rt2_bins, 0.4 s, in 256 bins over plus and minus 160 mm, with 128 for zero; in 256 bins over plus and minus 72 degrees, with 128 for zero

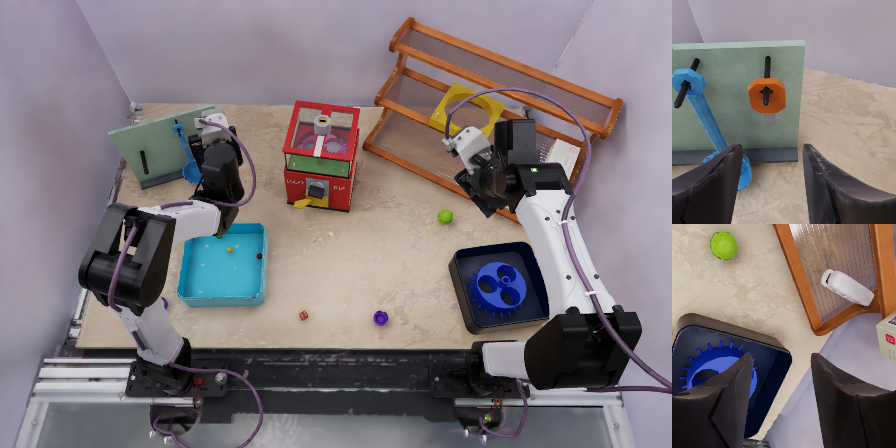R 328 -325 218, 57 -4 -82, 53 -74 41, 44. L 488 267 173, 93 36 -11, 36 -93 -3, 45. Camera -155 3 963, 48 -2 -88, 0 -100 2

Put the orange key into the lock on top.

0 128 128 128 128 128 128 126 129 128 135 128 126 128 127
